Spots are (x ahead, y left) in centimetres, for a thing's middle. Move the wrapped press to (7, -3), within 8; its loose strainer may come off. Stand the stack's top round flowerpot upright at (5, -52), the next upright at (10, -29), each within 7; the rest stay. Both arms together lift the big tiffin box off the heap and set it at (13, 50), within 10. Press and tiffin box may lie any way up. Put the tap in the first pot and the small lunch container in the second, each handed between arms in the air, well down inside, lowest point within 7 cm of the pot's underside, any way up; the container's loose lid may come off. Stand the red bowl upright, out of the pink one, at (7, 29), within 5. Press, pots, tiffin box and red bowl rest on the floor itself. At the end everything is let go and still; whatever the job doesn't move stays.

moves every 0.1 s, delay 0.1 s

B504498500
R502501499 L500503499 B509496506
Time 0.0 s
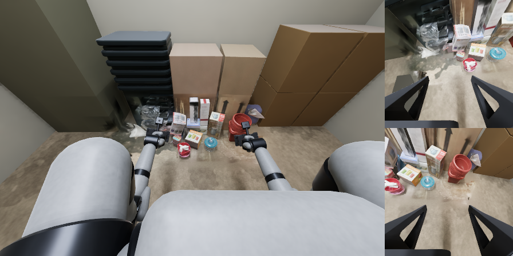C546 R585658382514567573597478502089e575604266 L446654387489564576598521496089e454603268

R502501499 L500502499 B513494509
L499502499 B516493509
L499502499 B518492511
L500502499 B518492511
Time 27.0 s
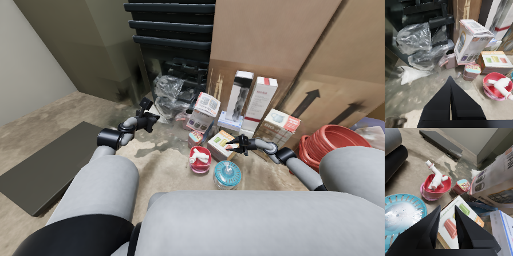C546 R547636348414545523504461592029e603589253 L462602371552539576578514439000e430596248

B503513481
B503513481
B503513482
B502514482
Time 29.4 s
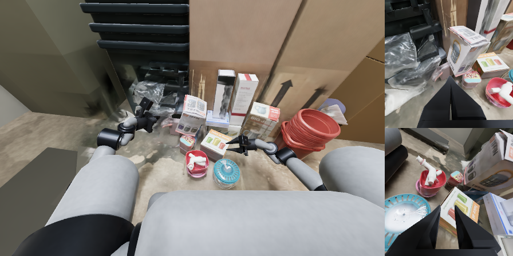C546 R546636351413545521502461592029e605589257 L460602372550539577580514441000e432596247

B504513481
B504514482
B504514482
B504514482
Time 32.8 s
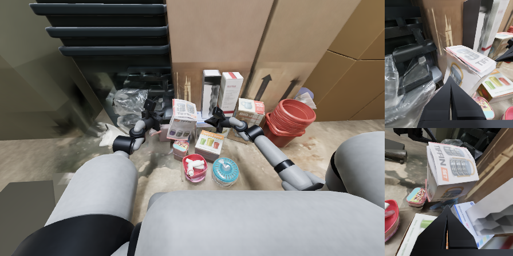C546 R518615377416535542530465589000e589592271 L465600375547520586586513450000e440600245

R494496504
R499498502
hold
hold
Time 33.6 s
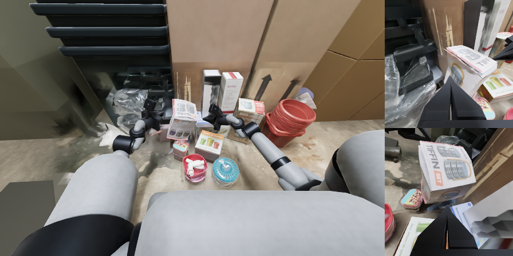C546 R516614379418537544531464588000e586592274 L465600375547520586586513451000e440600247

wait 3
R490509509501499501500 L506513509500499502500
R480519519502499503500 L511525518500499504500
R473522521502499503500 L514529521500498505500
R470518518502499503500 L514522522501498504500
R474504511502499503500 L516512514
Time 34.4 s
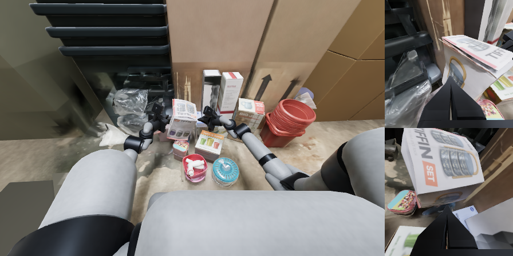C546 R507622387417533544531463587000e578592279 L472612382545523586586516451000e441600251

R481497504 L512505507
R487497498 L512503501
R489498496 L511503499
R489499495 L510503498
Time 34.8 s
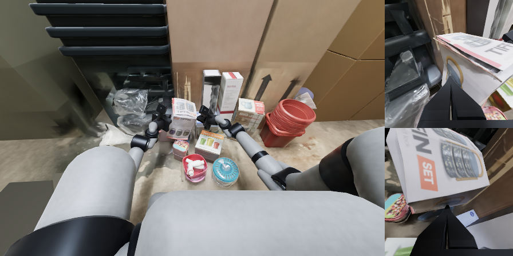C546 R505622389418533546534462586000e574592282 L472612385542522588587518454000e443600254

R489499495 L510503498
R489499495 L510503498
R490498495 L510503498
R490499495 L509503498
R489498495 L509503497
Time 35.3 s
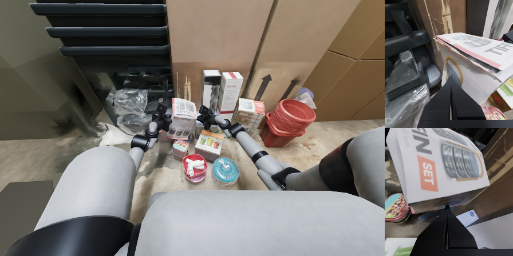C546 R505622389418533546534462586000e575592282 L472612385542522588587518454000e443600254

R489498495 L509503497
R489498495 L509503498
R489498495 L509503498
R489498495 L509502498
R489498495 L509503498
R489498495 L509503498
R489499495 L509503498
R489488495499497500500 L509493497
R488477495499497500500 L510484497499502498500
R487459494499495497500 L507470497498500495500
R485444495499493496500 L504458498498499491500
R482434496500492495500 L501450498499499490500
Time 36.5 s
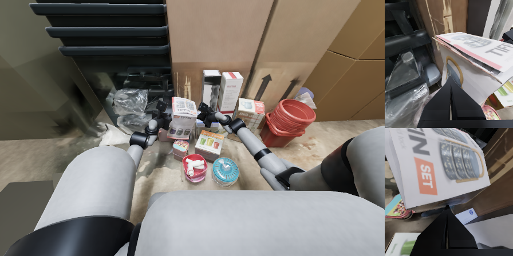C546 R506616388420541544531465589000e577590283 L472607384541526588588513455000e443600254

R481435495499493495500 L500450497498499490500
R468448488498493496500 L487458491498499491500
R456459483498493496500 L477465487500500491500
R447474478498493498500 L469482483500501493500
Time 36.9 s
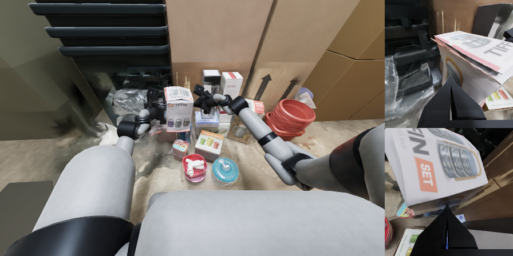C546 R500597388424551539524466591000e579582289 L466592382539525588591501459000e443600255

R445482478499494499500 L467493481499502495500
R444485479500496500500 L467498480498502495500
R443485479500496500500 L466497480499503496500
R444485480500496500500 L466497480500503496500e488495484
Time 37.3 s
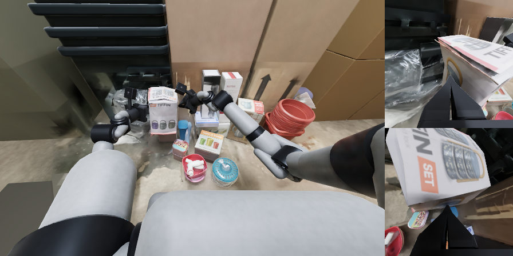C546 R482594380425557534519469593000e572580294 L447589375538524589592494462000e441600249

R444486480500496500500 L467497481500503496500e488494485
R444486479500496500500 L467496481499503496500
R444486478500495500500 L466495482500502496500
R444486478499495500500e466485510 L466495482500502496500
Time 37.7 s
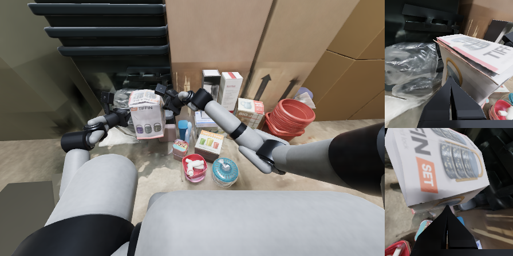C546 R463593374427561532516470594000e560577298 L429590368538525589593488464000e437598244

R444486478499496499500 L466495482500503496500
R444490476499496500500 L466498481500503497500
R445494474499495501500 L467502480501502497500
R455510472499496501500 L477516478501503497500
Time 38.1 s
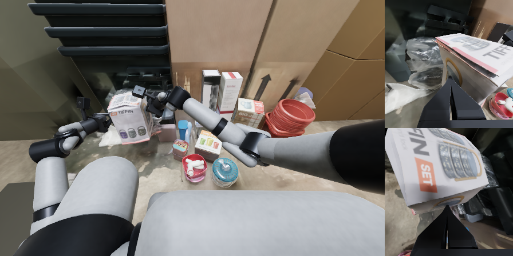C546 R445592368429564530513471595000e548573300 L411592360538525589592483466000e434596240

R463522470499497501500 L485526477501503497500
R476535471499497502500 L497537478500504498500
R484542471499496503500 L504540480501504500500
R489543473499497503500 L509542483501504500500
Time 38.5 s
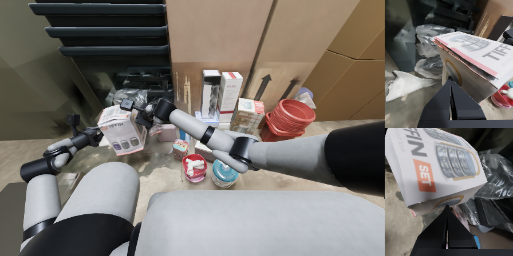C546 R435606359431565530512469594000e541576296 L402608350538525589592482466000e436596234

R491545473498497503500 L510545482501504499500
R490544473499497503500 L510543482501503499500
R490543474499497503500 L510543482502503499500
R490543473499497503500 L509543483502504499500
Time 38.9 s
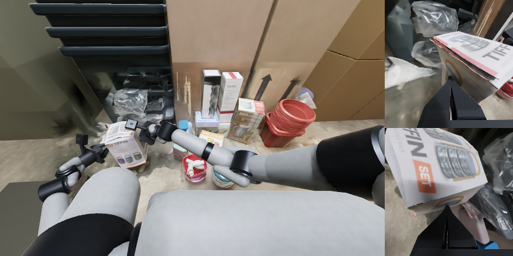C546 R436627351431566530512469595000e542584290 L402628342538525589592481466000e440599230

R490542473499497504500 L509543483501504499500
R489535476499497504500 L508535488501503500500
R490528482499497503500 L508529493501503500500
R488517489500498504500 L507519500502503500500
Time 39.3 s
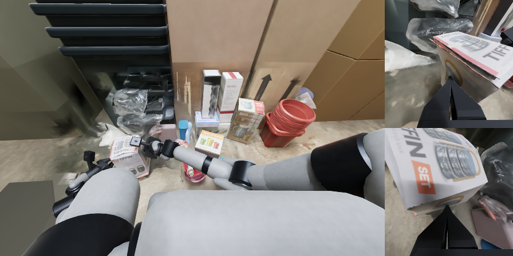C546 R437646344432567528510471595000e541588286 L403647335539526588592480466000e443601230

R486509493500498505500 L506511505503503500500
R494499498499498505500 L498500506503503500500
R504495497498498504500 L490497503502503500500
R511496497498499503500 L486498499
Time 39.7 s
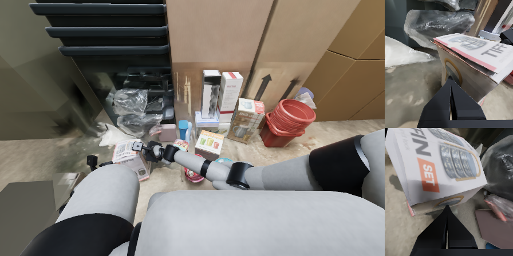C546 R437648344429565528510470595000e541589285 L402650336541523588591480463000e442601234

R514500499 L483497498
R509504498 L489495499
R503503497 L494495500
R500502497 L497497500
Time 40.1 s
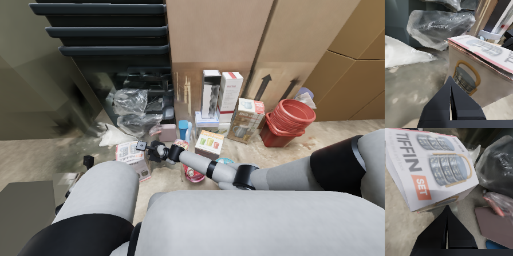C546 R440648344429564528510470595000e544591284 L399650335541524588591480463000e440600237

R500502497 L498497500
R500502497 L498496500
R500502497 L497496500
R500502498 L498498499
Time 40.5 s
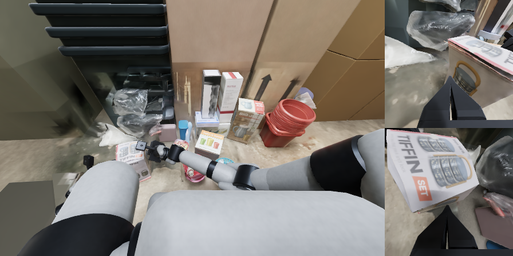C546 R440648344428564527510471595000e545591284 L399650335542524588591481462000e440600237

R501502499 L498498500
R501502499
R501502499
hold
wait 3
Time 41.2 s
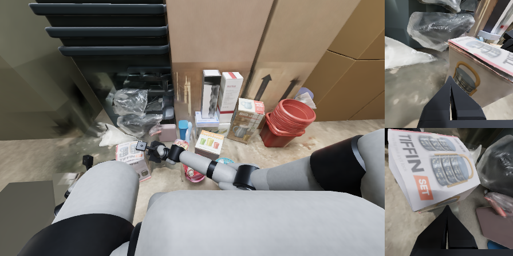C546 R440648344428564527510471595000e546591284 L398650335542523588591481462000e440600236

R503484499 L500490500
R506467497 L500479500
R514448499501499500500 L500466499
R521442499501498500500 L499462497
R541458502500494500500 L501459498
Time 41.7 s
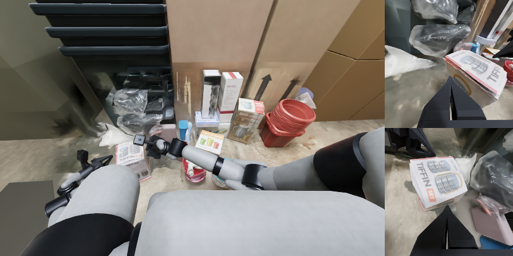C546 R444628342426563525509472596000e556589286 L398635336542522588590481461000e440599231

R557476502498490500500 L504459500497499501500
R572500509497489499500 L517467507495499503500
R575510512497488500500 L527474513493499505500
R573512508497487501500 L538489518491499506500
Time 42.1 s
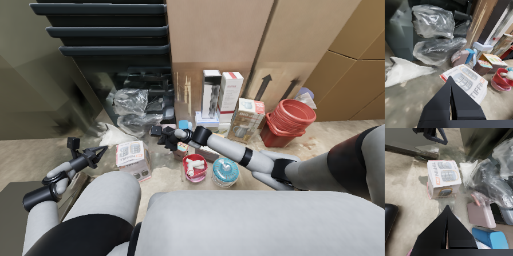C546 R467622341422562507491477597000e577584286 L405619339542528586591482462000e439597226

R571510508497487501500 L538500519490499508500
R570506509497490500500 L541507520489499509500
R570505512497492500500 L540509521489499509500
R572505514497496499500 L540505522490500509500
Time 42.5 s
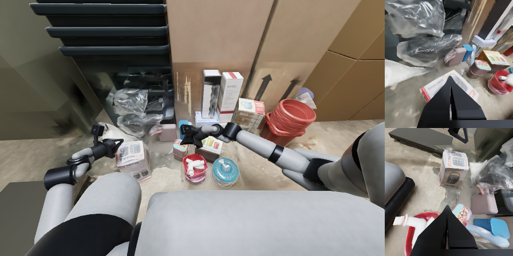C546 R494623342420559490474481595000e594577282 L422619347537544581593486465000e438597227

R572502515497499498500 L538503523491499510500
R569497516497502498500 L539503524491499510500
R569495519497506497500 L538503524491499510500
R568491521497510497500 L537500524491500510500
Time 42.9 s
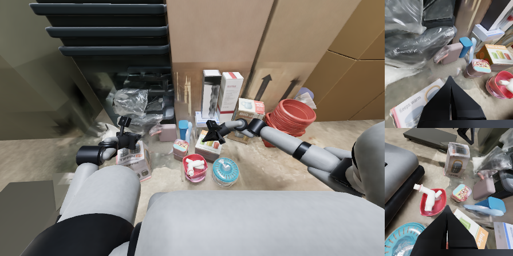C546 R518622347421559487474486595000e604570278 L438621355533558574594490466000e436597235

R567489522498512496500 L537499524492500510500
R567487523498515495500 L538498520492502512514
R566484525498517494500 L540499516492504512507
R566483526498519494514 L541500509492508511509
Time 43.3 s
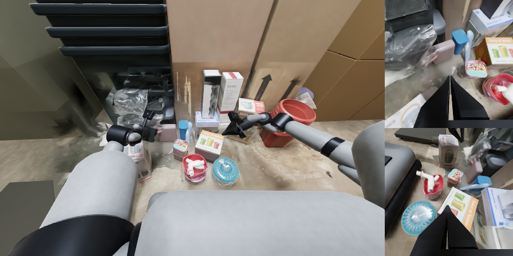C546 R543617354422563498490491599000e612561273 L456623361527573563593498463005e434594250

R565481527498520495505 L541501502492511511500
R567483526498521495505 L537503492492514512514
R569483525498522495500 L536503486492517512511
R568483524498523496507 L529504480493518511518e482467523
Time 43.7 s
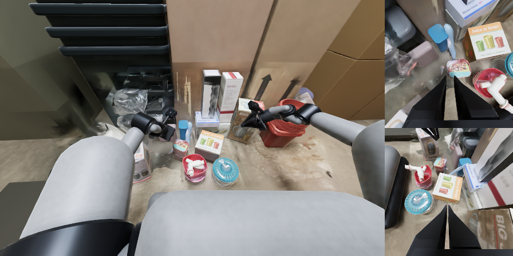C546 R571609364429568517520496598003e618550270 L478625358527585545581505442020e432587265

R568483524498523497506 L528503476493519510513e481464521
R569484523498524499511 L523504474494520510519
R569483522498526499509 L524503474495520508513
R569484521498527500516 L523503474495520508514
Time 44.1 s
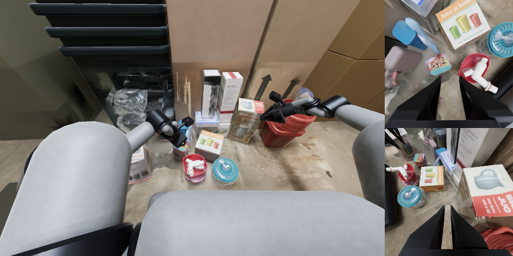C546 R597604373439571536551500586016e619544268 L491628345528592526560504420044e427573274

R568483521499527501512e500501502 L525503474495521508508
R568485520499527501514e499505505 L525502476495520507500e506467526
R564488518499527503509 L526500479496519507500e511470527
R548496513498522504505 L522498486498515505500
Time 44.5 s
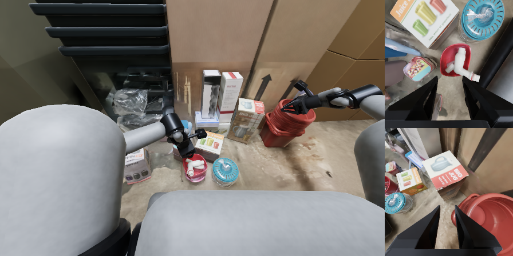C546 R622596380454571554576501565033e619543269 L499631333523597510537501407052e427563281

R536495511500517503500 L521498490499512503500
R518494509501509501500 L509500498500506502500
R508494506501503499500 L505500500
R503499503 L501500502
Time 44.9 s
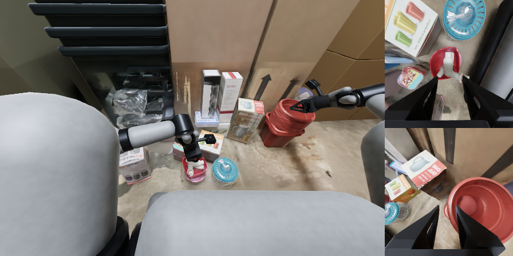C546 R634595383462570560587505549035e618544272 L505630328521598504525499403052e431558286

R503502501 L501501502
R504502500 L501501502
R504502500 L501501502
R503501500
